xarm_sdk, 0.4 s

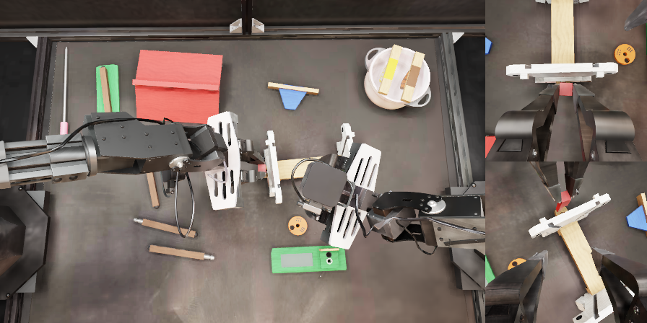R 90 -103 116, 33 52 -78, 93 -32 18, 46. L 121 -23 84, 3 -50 -86, -100 -7 1, 13. Camera 4 -1 705, 20 1 -98, -1 -100 -1
right.set_servo_cartesian([89.5, -103.5, 115.6, 167.1, -36.5, 78.6])
right.set_gripper_position(670)
left.set_servo_cartesian([120.9, -23.5, 83.8, 179.6, -30.4, -85.6])
left.set_gripper_position(185)

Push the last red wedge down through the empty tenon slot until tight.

right.set_servo_cartesian([89.4, -103.3, 115.7, 167.1, -36.6, 78.6])
right.set_gripper_position(660)
left.set_servo_cartesian([123.1, -28.2, 84.6, 180.0, -31.5, -85.8])
left.set_gripper_position(0)
